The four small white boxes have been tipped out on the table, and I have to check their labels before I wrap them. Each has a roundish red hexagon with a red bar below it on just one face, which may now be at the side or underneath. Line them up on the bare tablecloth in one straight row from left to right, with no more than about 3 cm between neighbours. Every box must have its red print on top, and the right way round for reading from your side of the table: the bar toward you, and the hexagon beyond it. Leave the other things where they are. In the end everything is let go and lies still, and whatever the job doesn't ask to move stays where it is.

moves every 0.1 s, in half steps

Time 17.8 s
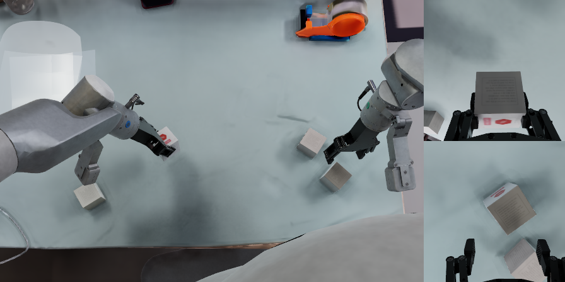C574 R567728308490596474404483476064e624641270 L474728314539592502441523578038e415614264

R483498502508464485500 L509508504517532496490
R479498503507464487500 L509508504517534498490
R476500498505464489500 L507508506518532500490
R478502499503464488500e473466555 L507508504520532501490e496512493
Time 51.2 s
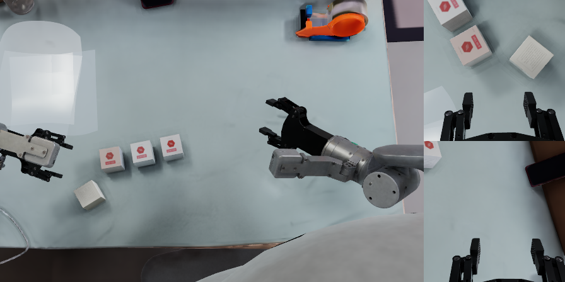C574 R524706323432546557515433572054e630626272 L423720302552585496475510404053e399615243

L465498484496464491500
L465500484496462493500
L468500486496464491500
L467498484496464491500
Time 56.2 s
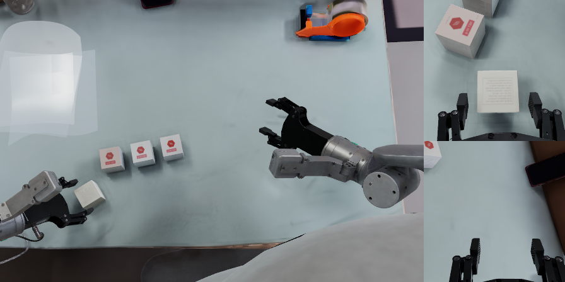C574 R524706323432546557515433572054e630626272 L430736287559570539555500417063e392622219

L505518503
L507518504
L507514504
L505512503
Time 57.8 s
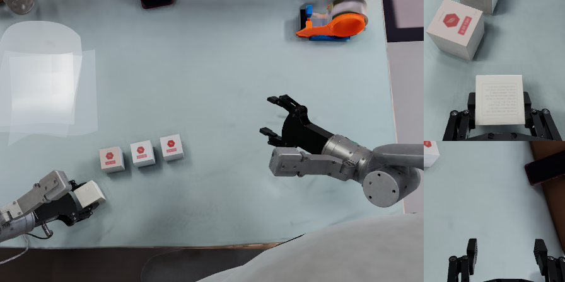C574 R525706324432546557515433572060e630626272 L432741289560570539555500416043e393625223

L500500500500500500460
R487500493497498505500 L496474499
R477498486496498509500 L495448497
R476498488495500513500 L499428506492496492490
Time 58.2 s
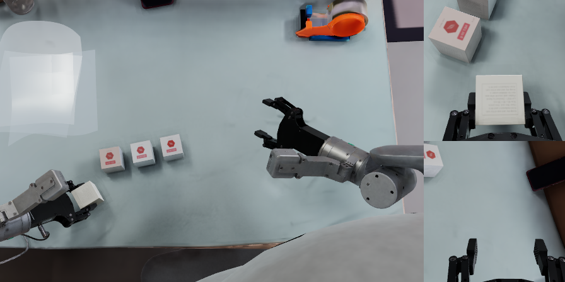C574 R521705322430544556518435574060e630627273 L433735287560570537555497417043e392622220

R478498489492500517500 L507422512484492482490
R491502496494500509500 L505448515493494488490
R489502495496500509500 L507468514491494488490
R480498491492498517500 L518470510480490479490
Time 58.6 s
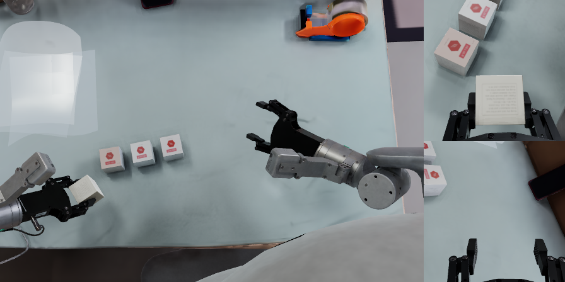C574 R518705320425540553523441577060e629629273 L435726288567567533558481421043e391619218

R476500488489498520500 L522468520477490474490
R478500491491498520500 L524472520477490474490
R476500488491498520500 L526476520477490474490e507518516
R476500488489500520500 L527476517477490474490e507520514
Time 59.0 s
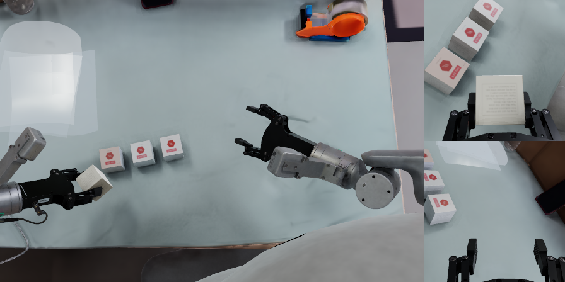C574 R512704317419531549530451582060e626632274 L440720292577558528558457431043e392621222

R476500488489500520500 L529480515477490474490
R476500488491498520500 L531480516477490474490
R476500488492498519500 L535480518477490476490
R476500490490500518500 L535480518475490476490
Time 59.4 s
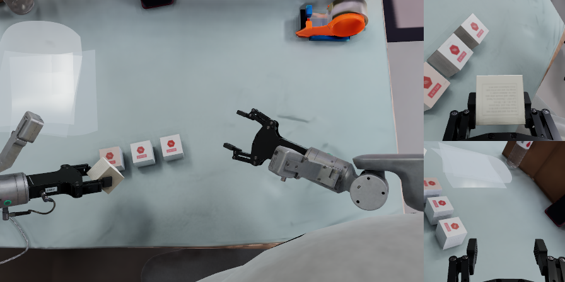C574 R507703315414522546536462585060e623636274 L447715295584547525553435445043e394624226

R474498488489500520500 L537478519475490474490
R474500488491498520500 L537478519477490474490
R476500488491498520500e483532492 L539480519477490474490
R476500488489498520500e482532490 L539480519475490474490
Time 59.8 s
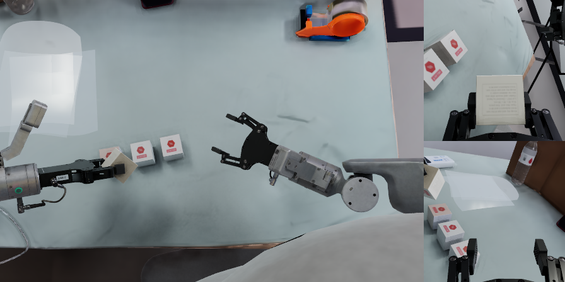C574 R502701313411511544539473588060e620641274 L455711299590535525542418462043e396627231

R476502488489500520500 L539480519475490474490
R474502488489500520500 L538478521477490474490
R474500488489498520500 L539478519478490472490
R475500486489498520500 L539478519476490472490e515532506
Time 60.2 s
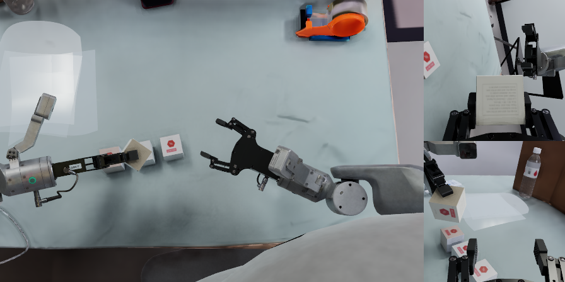C574 R496701310409501542542487590060e615647274 L462706303594522527527406480043e399631234

R476500488489500520500 L539480517475490474490e514532501
R475500486489498520500 L537480519477490474490
R474500488492498519500 L535480516477492474490
R478502491492498517500 L531482518479492477490
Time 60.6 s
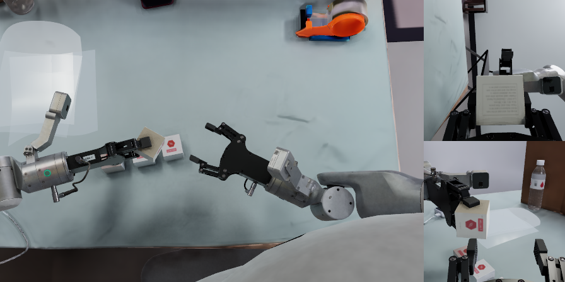C574 R491700308409490541541499591060e609652273 L469701307595509531510400498043e402636235

R483502492493500513500 L522488511485494484490
R487502493496500507500 L517490508490496489490
R489502495497500505500 L515488508492496490490
R491502496497500505500e491516486 L515488508494496490490e502512490
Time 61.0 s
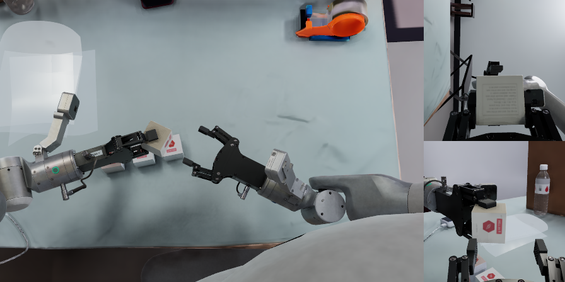C574 R489699306410486541541504591060e606655272 L473699309594504534502400506043e403638235

R491500496497500505500e493516484 L513490505494498492490e503512488
R493502496 L511492505494498492490
R493502496497500503500 L511490505495496495490
R493502496497500505500 L511490505495498495490
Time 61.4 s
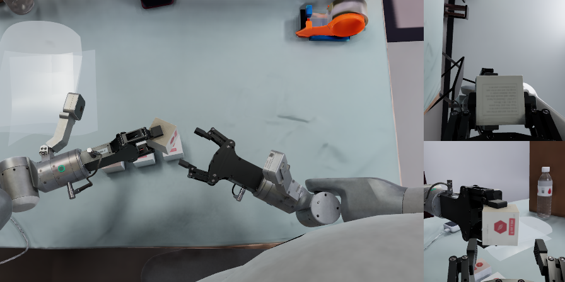C574 R487699305410484541540507591060e605657270 L475698310594501535497401511043e403639234

R495502497 L507492504497498495490
R496502499 L503496505
hold
hold
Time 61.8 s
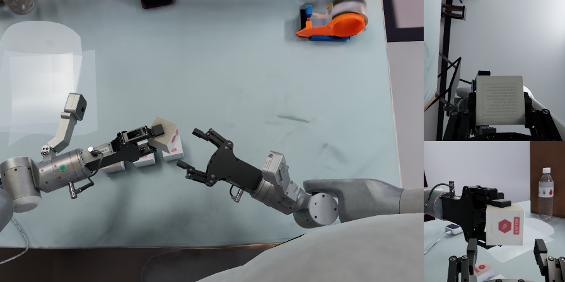C574 R486699305410483541540508591060e604658270 L476697310593500536496401512043e403639234

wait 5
R500498498495502495500 L500500500502504509490
R499494498490504491500 L500500500504508517490
R500486498486504489500 L496496501507512524490
R500486498483506484500 L494496501507514530490
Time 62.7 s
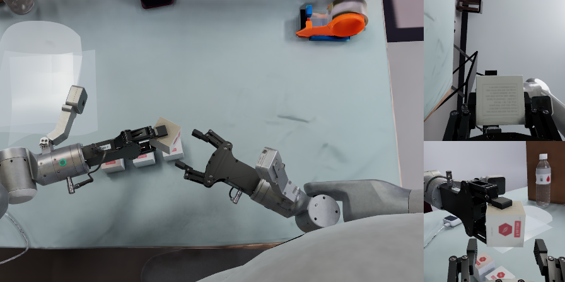C574 R486699305411494545544513589060e608655271 L476698310595512530510401509043e401636234

R502484499481506483500 L495494503509514531490
R501482496481506483500 L495494503509514531490
R500486498490504489500 L496494501506510520490
R499484498490502491500 L495494503506508518490
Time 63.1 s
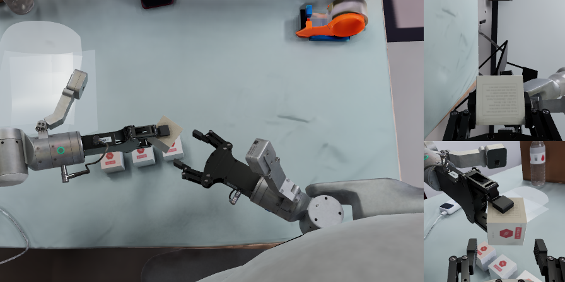C574 R486697304413509548549518585060e612651272 L476697310593528523528404502043e399630235

R500488498485506486500 L496502499506512526490
R500482500490504489500 L496496501505510522490
R500488500 L495492503504504509490
R501496502e506502493 L496498501
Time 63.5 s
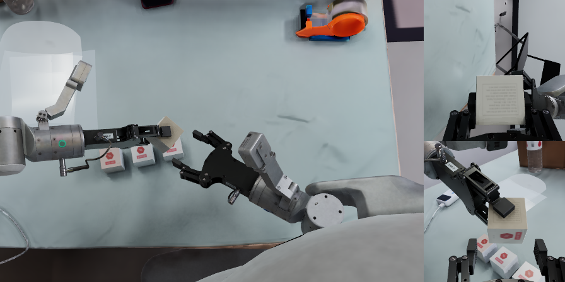C574 R486695304414517549552520583060e614649273 L476697310591537519538408498043e398628235

R501498502 L496500499
L496500499
L496500501
hold
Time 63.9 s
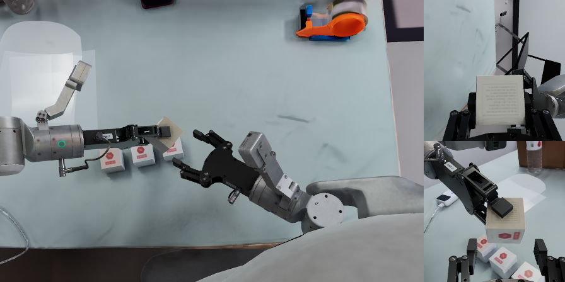C574 R486695304415517549552520583060e614650272 L476697310591538519539408497043e398627235

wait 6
R484502508
R472502516498502500500
R467500519
R479498511
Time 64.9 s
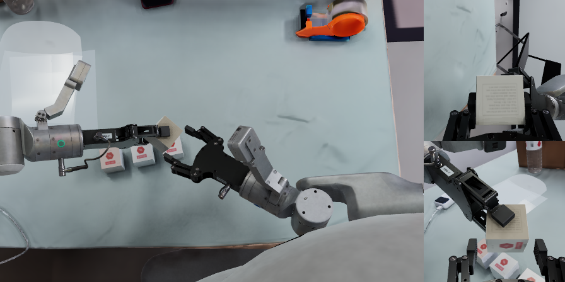C574 R481696306415518550552520583060e610651273 L476697310591538519539408497043e398627235

R483500510
R485502513
R483502512
R485502511
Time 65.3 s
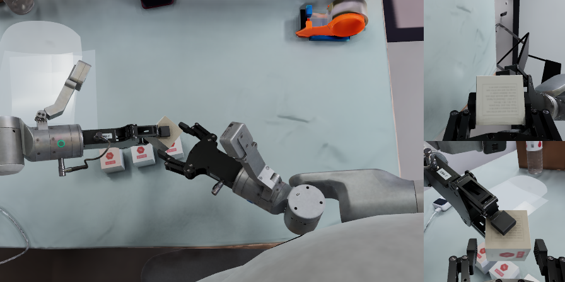C574 R479696308415518550553520583060e608653274 L476697310591538519539408497043e398627235

R486500509
R485500511
R485500511
R490500508
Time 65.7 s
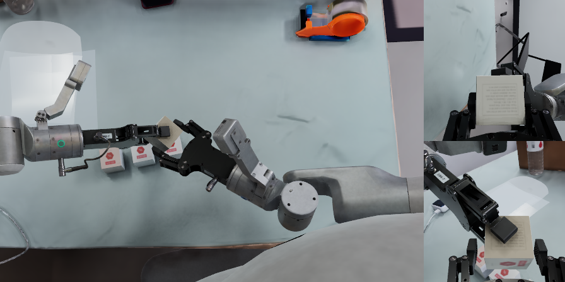C574 R476697309415518550553520583060e606653275 L476697310591538519539408497043e398627235

R495500503
hold
hold
R500500502500500500460
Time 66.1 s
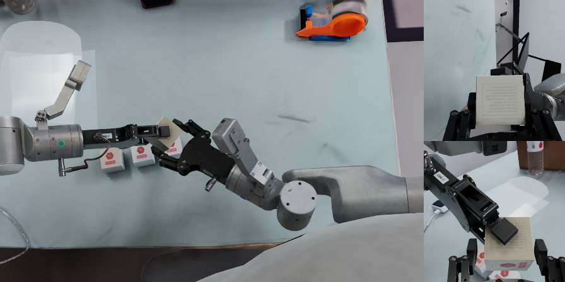C574 R476697309415518550553520583055e605654275 L476697310591538519539408497043e398627235

R500498502500500500460
R500498502500500500460
R498498500500498500463
R498498500500500500463
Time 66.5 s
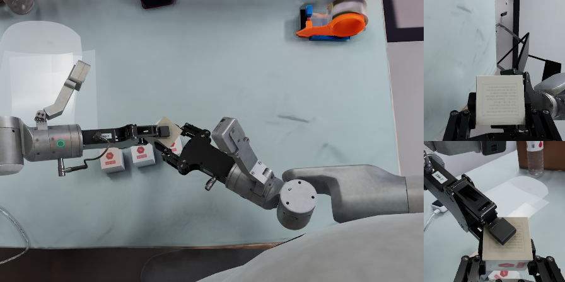C574 R476697310415518550553520583038e605653275 L476697310591538519539408498043e398627235

R498498500500500500463
hold
L500502498500500500514
L500500498500500500512
L500500500500500500510
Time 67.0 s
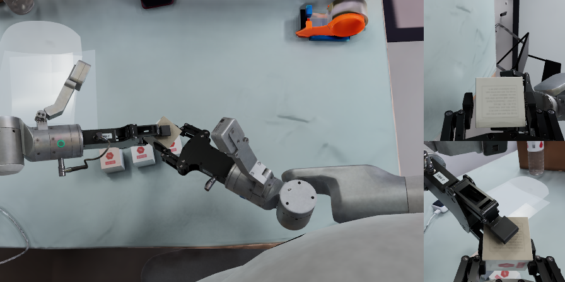C574 R476697309415518549552520583038e605653275 L476697310591538519539408497053e398627235

hold
L475492494
L453482489
R505508505493508503490 L454482493
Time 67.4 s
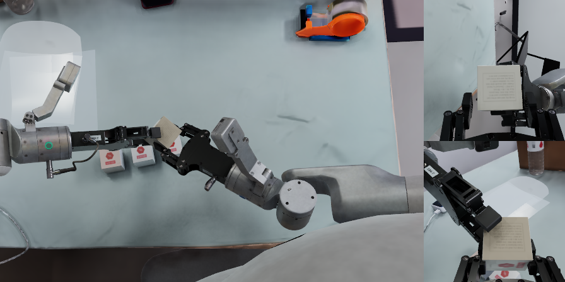C574 R476697310415518550553521582038e605654275 L471695309591537519539408497054e397626233

R510516509485516503490 L467488499
R511522505477522503490 L484494498
R510520502472524504490 L490496500
R508518500472524506490 L494498499
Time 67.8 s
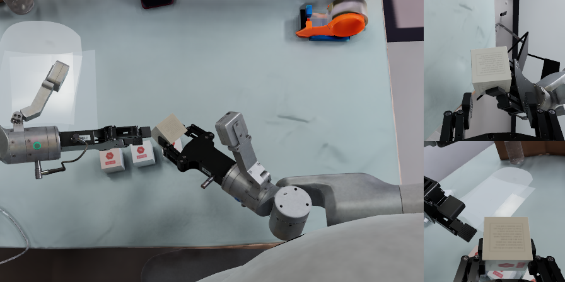C574 R478700312424525560565535568039e604657272 L467694308591538519539408497054e396625232

R510518500472524506490 L494498499
R508516500470526505490 L494498499
R508516502470526505490 L494498499
R508514502471524508490 L494498499
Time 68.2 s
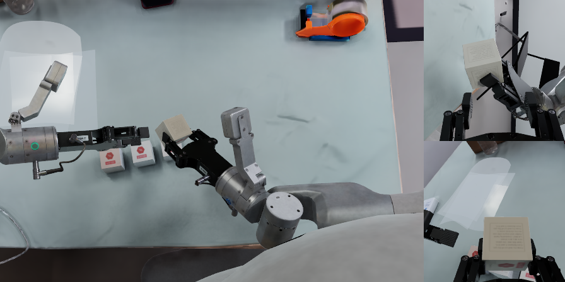C574 R480704313434536566574550546039e601661269 L467694308591538519539408497054e396624231

R510516502471524508490 L494498499
R510516502471524508490e486522470 L494496501
R510516502471524508490e486522470 L494498501
R512520501470524507490 L494498501
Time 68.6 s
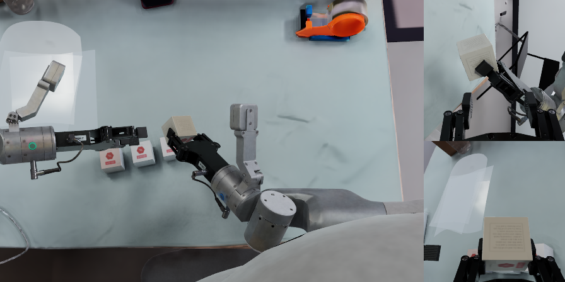C574 R483707314444547568577560521039e598664264 L466693308591537519539408497054e395624231

R512518503469524509490 L494498499
R511516505471522510490 L492498498
R511518505471522510490 L494498499
R511518505469522509490 L494498499
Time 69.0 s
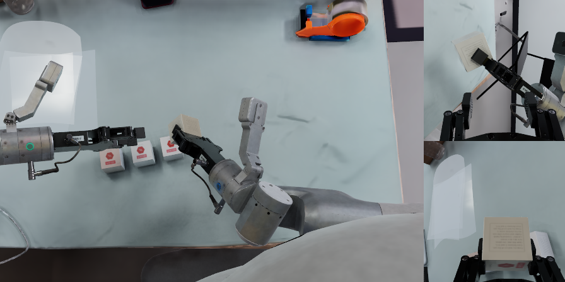C574 R485710316452558565574567495039e596666262 L465693308591538519539408497054e395624231

R511518505469522509490 L494496499
R511518507471522510490 L494496501
R513520505469522509490 L494498499
R513522505467522509490 L494498499
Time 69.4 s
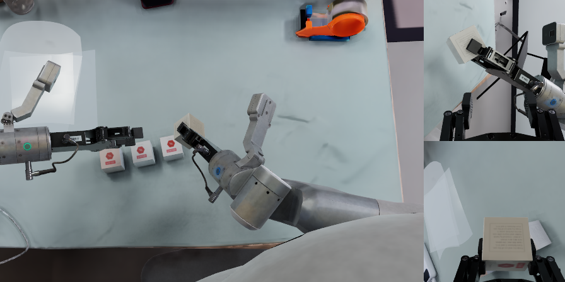C574 R487714317457569558566568468039e593668259 L464692308591537519539408497054e395624231

R513520507469520509490e482512479 L494498499
R513520507469520509490e482512479 L494498501
R514524503467520509490 L494498501
R511522505467520509490 L494498499
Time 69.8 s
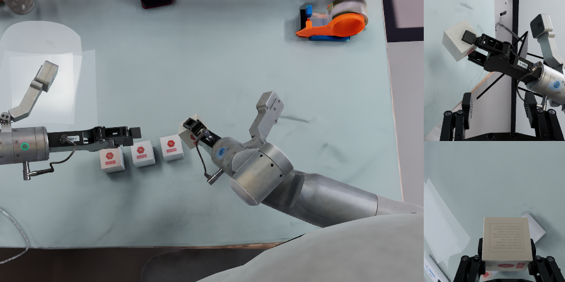C574 R489717318459578547555562445039e590670257 L463692308591538519539408497054e395623230

R513522505467518509490 L494498499
R513522505467518509490 L494496499
R513522505467518509490 L494496499
R509522504465516508490 L494498499
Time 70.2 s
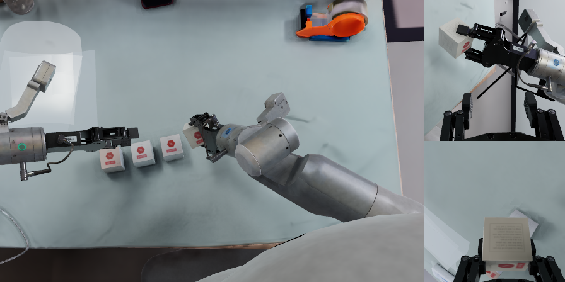C574 R491721318458585531543549425039e586671257 L463692307591538519539408497054e395623230

R509522504466516506490 L494498499
R509518506468516507490 L494498499e499490506
R509518506465516508490 L494498501e499488506
R509520506466514506490 L493496503
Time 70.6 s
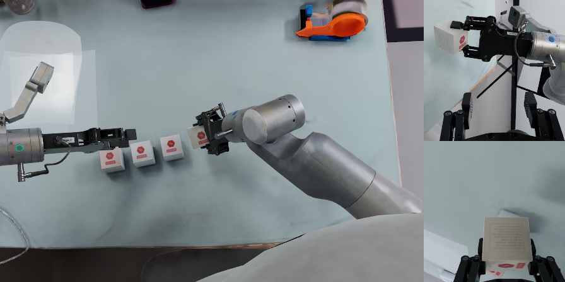C574 R492725319456588516533533412039e583671258 L462692307591538519539408498054e394622230

R506520508466512506490 L495494503
R505518505464512506490 L496496501
R505518505464512504490 L494498499
R503520505477508503490 L494498499
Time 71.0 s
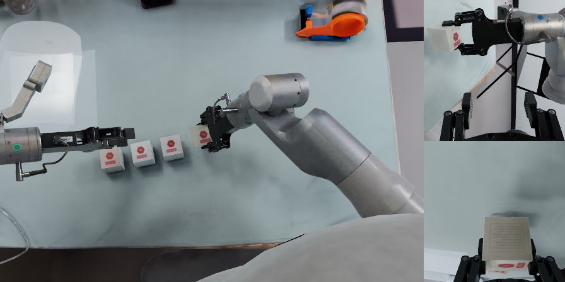C574 R493729319452588496524509403039e577670262 L461691307591537519539408497054e394621230

R501518502489504502490 L496498499
R502518499492502500490
R502516500494502501490e481502495 L498500500
R502514500494502501490e481504493 L498500500
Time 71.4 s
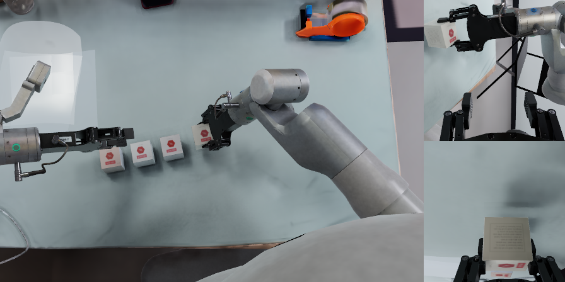C574 R493732320451587493522504403039e575670263 L461691307591538519539408497054e394621230

R499516494492502500490 L498498500
R501516494494500499490 L496498501
R500508498
hold
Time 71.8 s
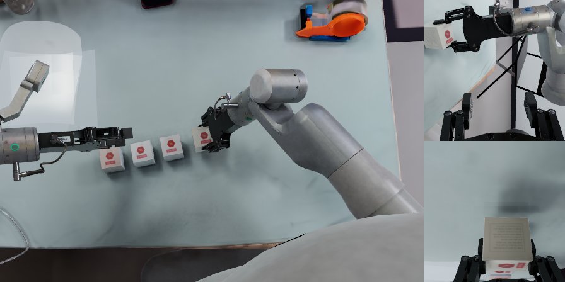C574 R493734320452587490522501402039e573670263 L460691307591538519539408497054e394621230

hold
hold
R499510498
R498516500
R496518499
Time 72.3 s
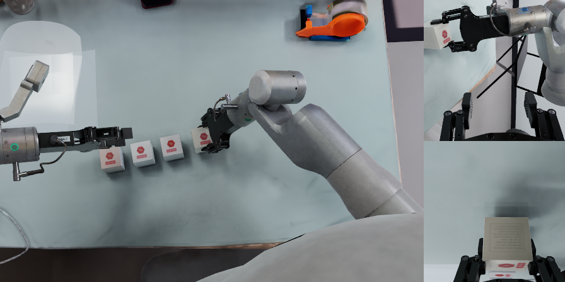C574 R493736320452587490522501402039e573670263 L460691307591538519539408497054e394621230

R496516499
R497516497
R499516498
R499512498
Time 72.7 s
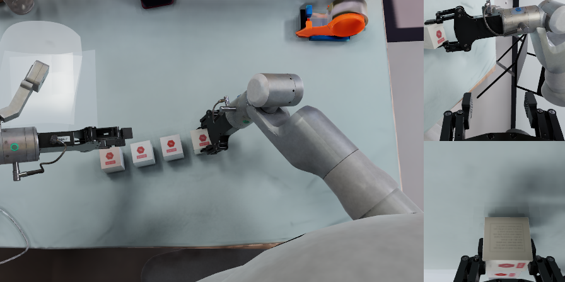C574 R492739320452587490522501402039e571670263 L460691307591538519539408497054e394621230

R499506498
Re491502494
hold
R499502496
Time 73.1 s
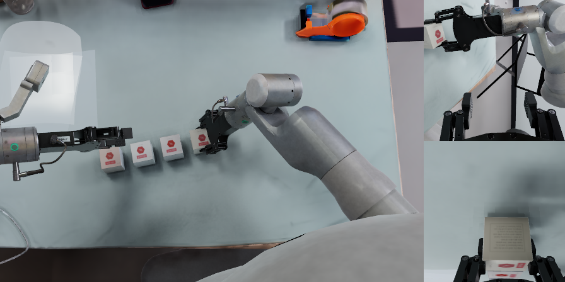C574 R492739320451587490522501402039e570670263 L460691307591538519539408497054e394621230

R503504497
R502504499
hold
hold
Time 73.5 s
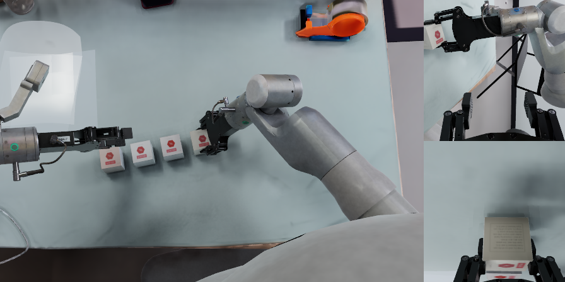C574 R492739319452587490522501402039e570670262 L460691307591538519539408497054e394621230

hold
hold
R500498500500500500525
R500498500500500500525
R500498502500500500522
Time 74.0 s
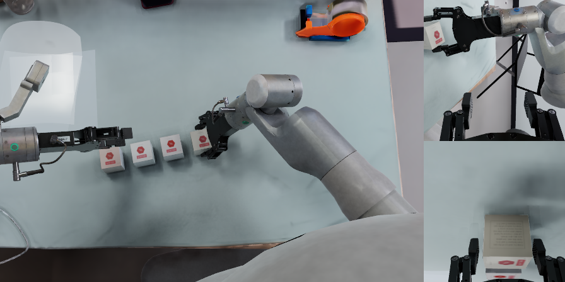C574 R492739319452587490522501402059e571670262 L460691307591538519539408497054e394621230

R500498502500500500507
R508474502
R516450504
R520436509
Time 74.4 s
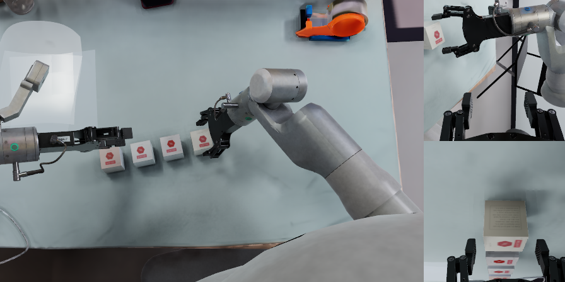C574 R494732319452587489522500403063e573670263 L460691307591538519539408497054e394621230

R521432507
R515426506
R513422507
R510452511
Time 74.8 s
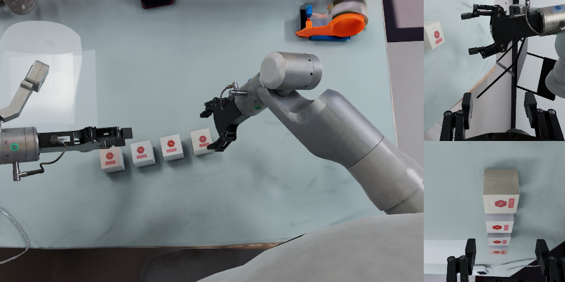C574 R496719320451587489522500402063e581667268 L460691307591538519539408497054e394621230

R508484510
hold
hold
hold
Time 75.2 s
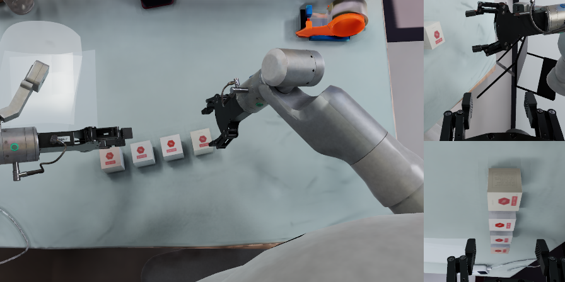C574 R496718320452587490522501402063e582666269 L460691307591538519539408497054e394621230

hold
hold
hold
hold
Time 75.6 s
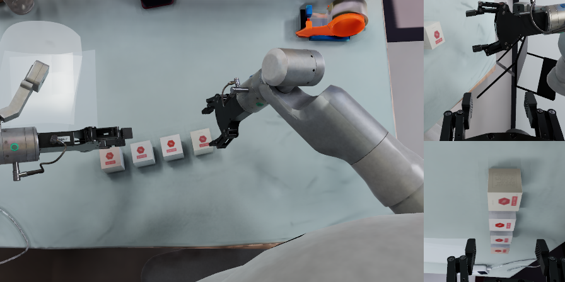C574 R496718320452587490522501402063e582666269 L460691307591538519539408497054e394621230

hold
hold
hold
hold
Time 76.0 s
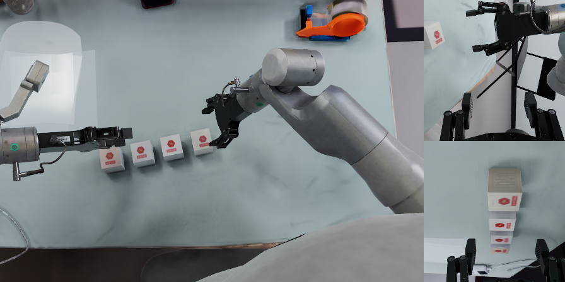C574 R496718320452587490522501402063e582666269 L460691307591538519539408497054e394621230

done
